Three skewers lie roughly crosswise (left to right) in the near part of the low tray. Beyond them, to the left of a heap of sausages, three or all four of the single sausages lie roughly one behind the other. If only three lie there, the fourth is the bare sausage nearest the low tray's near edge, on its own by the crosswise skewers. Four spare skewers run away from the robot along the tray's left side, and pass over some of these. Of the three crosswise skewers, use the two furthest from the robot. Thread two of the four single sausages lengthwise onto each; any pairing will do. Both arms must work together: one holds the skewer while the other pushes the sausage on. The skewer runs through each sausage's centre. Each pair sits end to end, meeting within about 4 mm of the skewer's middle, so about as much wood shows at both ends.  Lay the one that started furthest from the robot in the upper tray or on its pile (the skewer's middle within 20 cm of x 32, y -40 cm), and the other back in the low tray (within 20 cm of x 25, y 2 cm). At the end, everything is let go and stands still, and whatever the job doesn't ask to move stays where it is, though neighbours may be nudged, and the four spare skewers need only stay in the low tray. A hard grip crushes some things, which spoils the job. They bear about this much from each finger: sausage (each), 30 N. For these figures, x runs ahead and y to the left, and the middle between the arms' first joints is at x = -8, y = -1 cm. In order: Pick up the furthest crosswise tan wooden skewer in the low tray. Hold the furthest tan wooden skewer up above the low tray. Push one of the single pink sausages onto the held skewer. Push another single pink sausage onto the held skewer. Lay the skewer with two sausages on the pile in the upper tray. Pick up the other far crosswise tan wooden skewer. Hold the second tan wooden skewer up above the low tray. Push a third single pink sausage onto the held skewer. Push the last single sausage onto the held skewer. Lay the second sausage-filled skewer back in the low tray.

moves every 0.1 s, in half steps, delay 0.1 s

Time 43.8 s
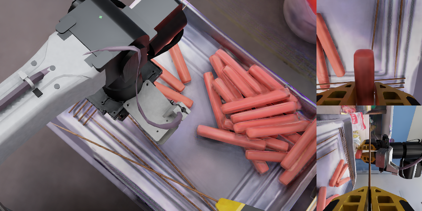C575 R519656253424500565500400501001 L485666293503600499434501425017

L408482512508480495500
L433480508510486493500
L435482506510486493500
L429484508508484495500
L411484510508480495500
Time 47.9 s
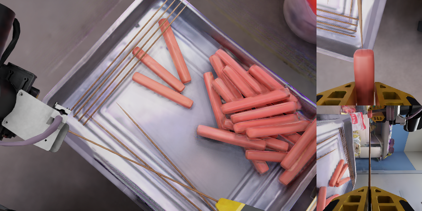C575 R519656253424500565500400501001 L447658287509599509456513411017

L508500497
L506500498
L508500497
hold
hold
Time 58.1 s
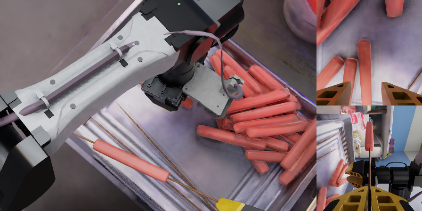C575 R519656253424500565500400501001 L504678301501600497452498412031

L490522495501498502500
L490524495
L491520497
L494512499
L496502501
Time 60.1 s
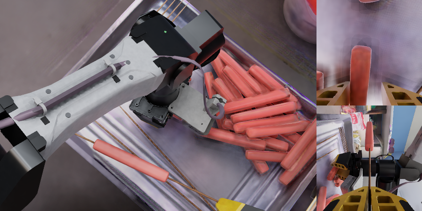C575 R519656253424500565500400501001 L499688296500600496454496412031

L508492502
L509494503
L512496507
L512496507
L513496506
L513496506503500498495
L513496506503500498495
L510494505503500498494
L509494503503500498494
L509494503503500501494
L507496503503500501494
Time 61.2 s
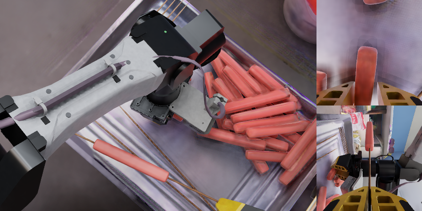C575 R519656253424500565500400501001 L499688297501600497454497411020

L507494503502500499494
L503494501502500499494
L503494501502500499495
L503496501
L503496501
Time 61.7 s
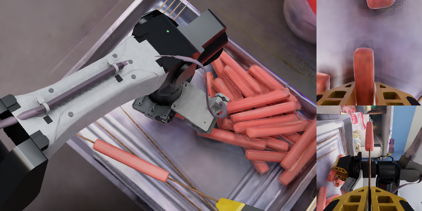C575 R519656253424500565500400501001 L500688297501600497454498411017

L501496502503500501507
L499496503
L499496503
L499498503
hold
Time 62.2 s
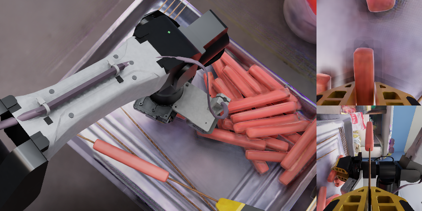C575 R519656253424500565500400501001 L500688297501600498453498411017

hold
hold
hold
L500486500
L502474499
L502446496
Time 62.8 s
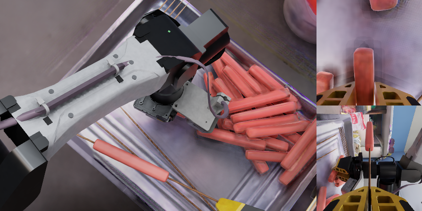C575 R519656253424500565500400501001 L500687298500600498454499411017

L504422495
L499414496
L495414496504498495500
L463432495504498495500
L440440499507498493500
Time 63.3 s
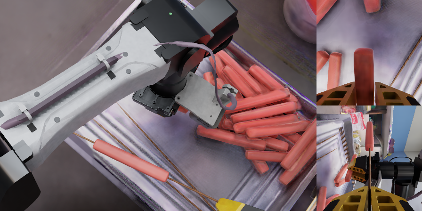C575 R519656253424500565500400501001 L500672296499600497454497411017

L447456499506500494500
L428476499503500498500
L415496498502502499500
L400498501503500501500
L400490503505502497500
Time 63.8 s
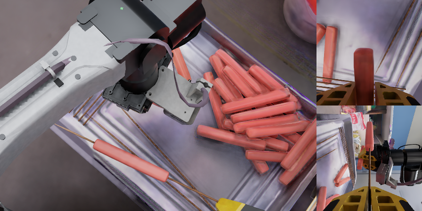C575 R519656253424500565500400501001 L487666297503600501456502410017

L401490502507504496500
L401494502505504497500
L431500497502506499500
L433500496502506499500
L423502495502506499500
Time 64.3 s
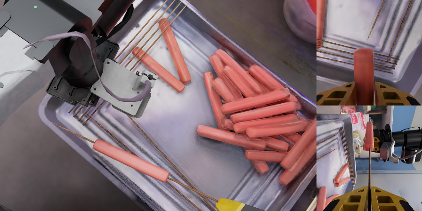C575 R519656253424500565500400501001 L471662299505600506457507410017

L408500498503504498500
L436500494502506496500
L438500485502508496500
L431502478499508496500
L422498475499506496500
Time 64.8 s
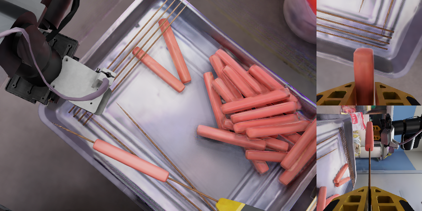C575 R519656253424500565500400501001 L457661300506599510459511409017

L449500476498508497500
L463504465495510496500
L468508459492508495500
L466506455494506494500
L472504461497506495500
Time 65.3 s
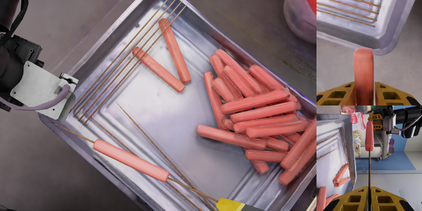C575 R519656253424500565500400501001 L447658298506599512458514410017

L479506464494504494500
L488510470492504495500
L495512470492504495500
L498514468492504495500
L500512464492502495500
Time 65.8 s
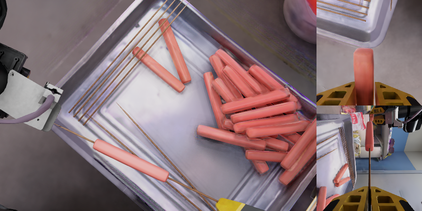C575 R519656253424500565500400501001 L443657294507599513457514411017

L501512466494502494500
L506512470494502494500
L510514472492502495500
L508516476492500495500
L506516477492500495500
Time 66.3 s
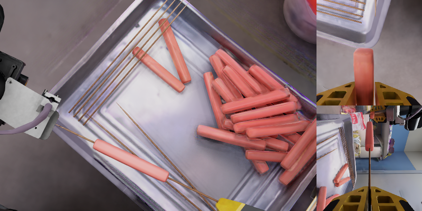C575 R519656253424500565500400501001 L443656292507599513457515411017

L505516478492500495500
L506514480492500495500
L506516480492500495500
L506516480492500495500
L505510485493500497500
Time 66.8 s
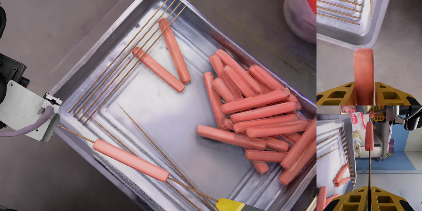C575 R519656253424500565500400501001 L443657290507599512457514411017

L503504491
L502502496
hold
hold
hold
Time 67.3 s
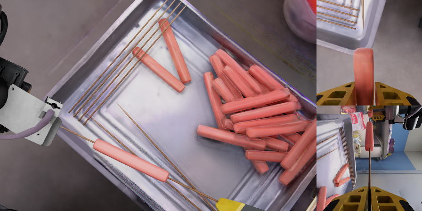C575 R519656253424500565500400501001 L444658289509599510457513410017

hold
L504502499
L511504498
L514504496
L514502496
L509500499
L509500499
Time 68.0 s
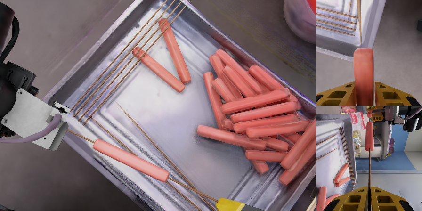C575 R519656253424500565500400501001 L447658288509599509456512411017

L509500496
L508500497
L506500498
L509500499
L503500501
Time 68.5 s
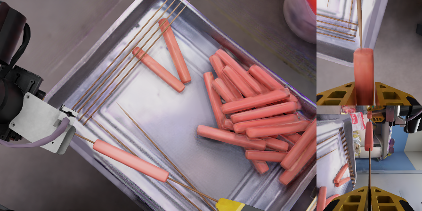C575 R519656253424500565500400501001 L449659286509599508456511411017

hold
L496498505
L496500505
L494500506
L494500506
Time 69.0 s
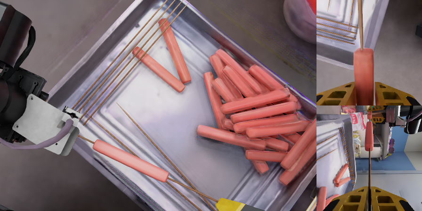C575 R519656253424500565500400501001 L450659286509599508457511410017

L496500505
L496500505
L498500504
hold
hold
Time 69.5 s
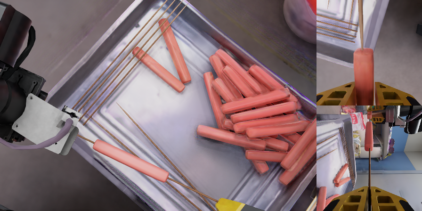C575 R519656253424500565500400501001 L450659286508599509457512410017

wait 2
L503500498
L509500496
L522500490
L532500484
L545500478
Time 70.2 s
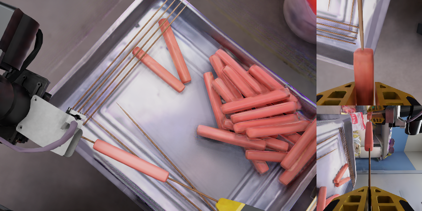C575 R519656253424500565500400501001 L452659285507599510455512411017

L552498473
L561498470499494498500
L567498468499492498500
L581498464497492495500
L591496460491494489500
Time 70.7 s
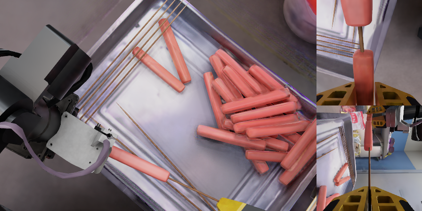C575 R519656254425501566500400501001 L461659281502599514454514412017

R496500498 L578494466489496486500
R492500495 L582490461487500480500
R491500497 L578488461487500480500
R492500495 L579488463486502483500
R492498495 L567490468486502483500
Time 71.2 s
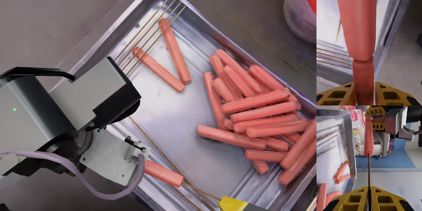C575 R520656254426501567500400501001 L470659277500599516457515411017

R495498496 L560490471487502484500
R496498498 L552490473489502486500
L550490477490502488500
L546490479490502488500
L545490481490502488500
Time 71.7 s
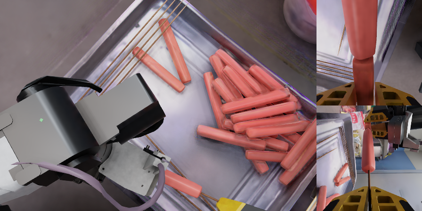C575 R519656254425501566500400501001 L476660274502599515457514411017

L538490482490502488500
L538490482491502489500
L540490481491502489500
L538492482491502489500
L532492486491502489500
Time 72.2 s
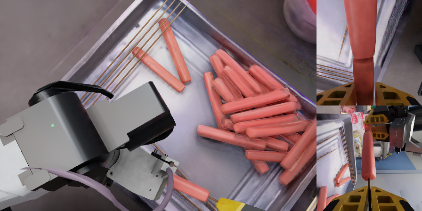C575 R519656254425501566500400501001 L479659272502599515457514411017

L528492489491504489500
L528492489491504489500
L528492489491504489500
L528492489491504489500
L524492489492504491500
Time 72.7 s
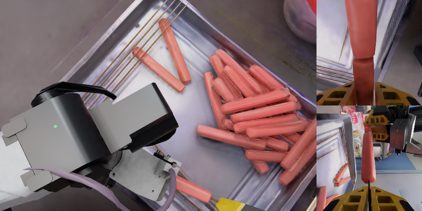C575 R519656254425501566500400501001 L480659272503599514457514411017

L518494488493502493500
L512494492495502496500
L507496496
L505498497
L504498495
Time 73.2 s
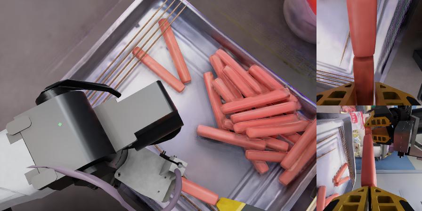C575 R519655254425500566500400501001 L482659271506599512457513411017

L504498495
L505498497498500497520
L504498495498500497520
L496498501500500500511
L488500508505498504500
L488500510506498506500
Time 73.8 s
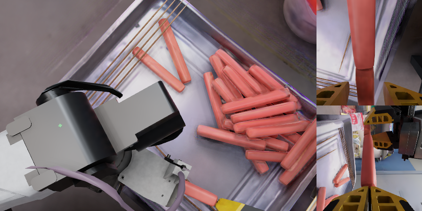C575 R518655253424500565500400501001 L484658269510599508456511411036

L488500510506498506500
L484492513507498503500
L483484514509498499500
L472466519511500491500
L458448523512502485500
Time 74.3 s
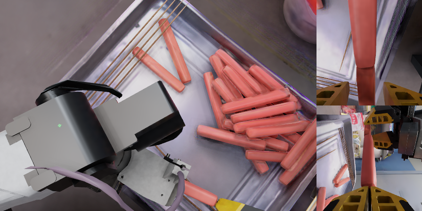C575 R518655253424500565500400501001 L483658270510599509457512411036

L436446527513504484500
L428456528513506484500
L430472521510508486500
R502500506498504501500 L429486515505512490500
R500496512497506502500 L424498511502512492500
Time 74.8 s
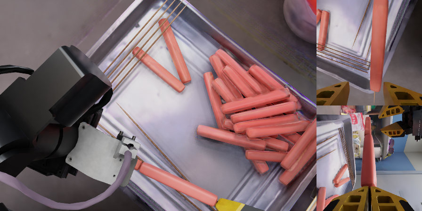C575 R518655253424500565500400501001 L470647277520596520462526411036

R502494513497508502500 L431506507499514496500
R501486531492516505500 L446508502499516496500
R500478548488524508500 L460510497498518494500
R495466565485536510500 L476514492495516496500
R496460574483548511500 L491516487493514497500
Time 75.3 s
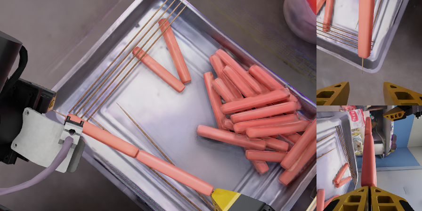C575 R516654258427502569504400508001 L457645282524594523463531413036

R492456572483556514500 L502518484493512497500
R494454568484560515500 L501518487493506500500
R492452558486564519500 L500516488493504500500
R492446546485566521500 L500516488493502500500
R494436530486568523500 L499512491494502499500
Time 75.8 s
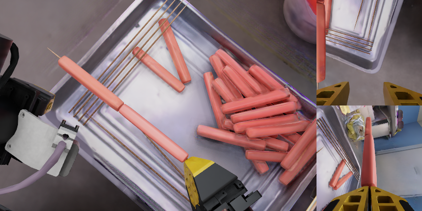C575 R505647268446511584515404522001 L457646281526594521458530414036

R499424520489568527500 L498508494
R507410510492568529500 L499504496
R513404501492566532500
R524424504497554525500
R530424502499552527500
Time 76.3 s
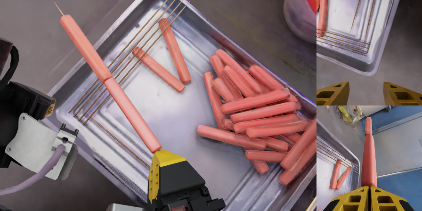C575 R498635268469515594532409525001 L456647280527594519458529414036

R527428497493548526500
R517430494496540524500
R526416495501540528500
R532414494500540529500
R529420493499536527500
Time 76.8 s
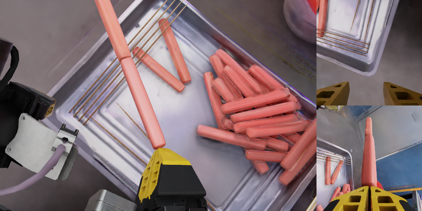C575 R499620267491519598549415521001 L456647280527594519458529414036

R534416494502536532500
R542416494502536532500
R540424495504532531500
R547426496505532533500
R553428494505532533500
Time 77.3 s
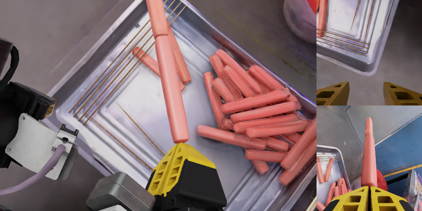C575 R504606265505521598564424513001 L456647280527594519458529414036

R550438496505530530500
R562442496506532532500 L510506501499502503500
R573448495505534533500 L520512501499504506500
R566456495507530529500 L521514503497504507500
R565460494508528531500 L538528511496504512495
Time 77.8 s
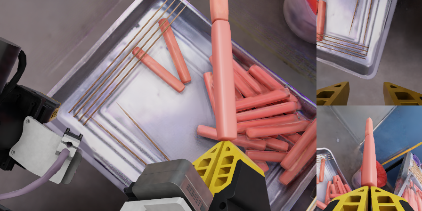C575 R516593263519523595579438499001 L459648279527595517455528415036

R569468489507528529500 L554540513494508516495
R567470490506526527500 L558546512493506519495
R563474487509524528500 L558546512494506520494
R562482486509522528500 L561546513497506521494
R564486485507520526500 L566548514497508521500
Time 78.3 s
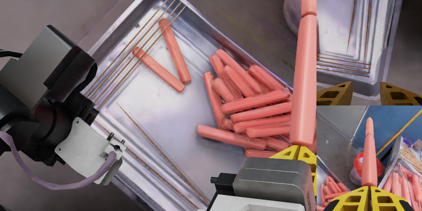C575 R528588261531524592585450484001 L470656279520598509444519419027

R545488488506514520500 L545532514498502516500
R545486481509512521500 L548528514500504514495
R550490474510514522500 L561526517502508513495
R563490469511518524500 L580532520502512513495
R543488474510512520500 L561520520504508509500
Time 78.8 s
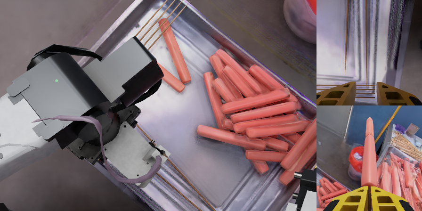C575 R540587258541527587588464470001 L482667279506600500435504424020

R546492472511514521500 L558520520505508508494
R554500470513516523500 L564526521505510508495
R558502467511518521500 L568532520504510507500
R556508466513516523500 L550538518504506507500
R554518472510516522500 L537532517507502503500
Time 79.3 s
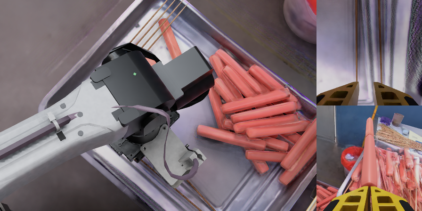C575 R553585251550525583587479454001 L492675279498600497429496429014

R547524481509514521500 L530528516507502500500
R524520494505504516500 L520522513506500501500
R519518497506502513500 L510524508
R519516497505502511500 L506526506
R520516494504504509500 L503528505503500505500
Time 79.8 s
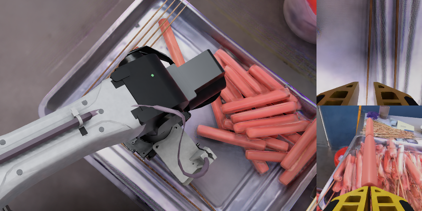C575 R561587247555527579583490446001 L495678281500600498429499430014

R518514495505502508500 L503528505503500505500
R517512496504502507500 L503526505503500505500
R511512498503500505500 L502522503503500505500
R509512499503500505500 L502520503503500505500
R512512500503502505500 L503520505
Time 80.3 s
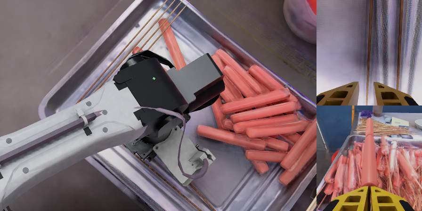C575 R565588245557527577581496442001 L495681281500600498429498430014

R515512497503502505500 L503520505
R512510500 L503518505
R506510501 L502516506
R499508503 L503512505
R501508502 L503512505
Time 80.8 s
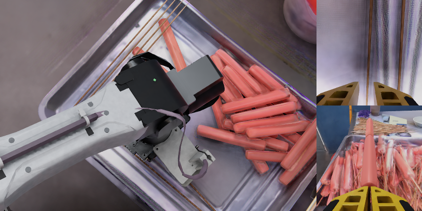C575 R567589244558528577580499440001 L495682281500600498429498430014

R501508502 L503512505
R503508501 L503512505
R503506501 L501510504
L501504504
hold
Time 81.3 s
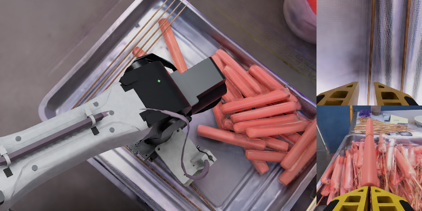C575 R567590244557528577580500440001 L495684281498600499429498430014

hold
hold
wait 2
R502516499494502502500 L499508498500504500500
R505530497490502507500 L498514497500506500500
R503526498490502507500 L494514494500506500500
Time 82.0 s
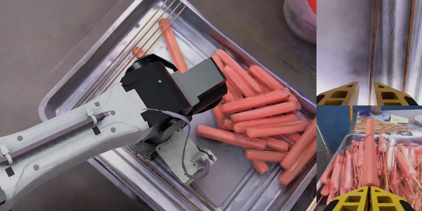C575 R568591244557528577580500440001 L496684281498600500429499430014

R503528498492500505500 L491516494498508501500
R500528500493498504500 L492518495500510500500
R500526500493498504500 L494512494500510500500
R498520501 L495506496500508500500
R497518499 L495502496
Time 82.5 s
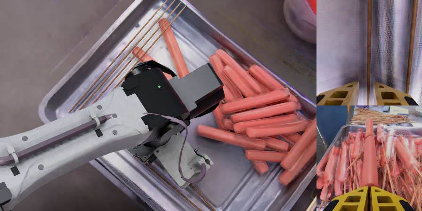C575 R568596244557534575580499440001 L495688281498600500427499432014

R497518499 L495502496
R500516500 L495502496
R500520500 L495502496
R500522500 L495502496
R501520502 L495502496
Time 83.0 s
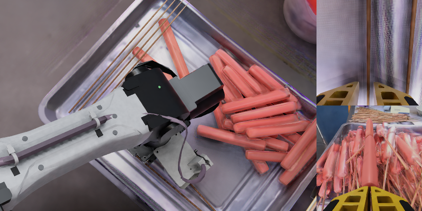C575 R568598243557532576580499440001 L495688281498600500427499432014

R501516502 L495502496
R502514503 L495502496
R502514503 L495502496
R501512502 L495502496498504501495
R501512502 L495502496498504501495
R501510502 L496502498500504500495
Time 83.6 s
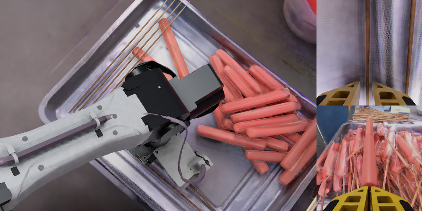C575 R568599243556532576580499441001 L495688281497600500426498432009

R500510500 L496502498500502500495
R500508500 L496502498500502500495
R500508500
R500506500 L496502498
R499504498 L496502498
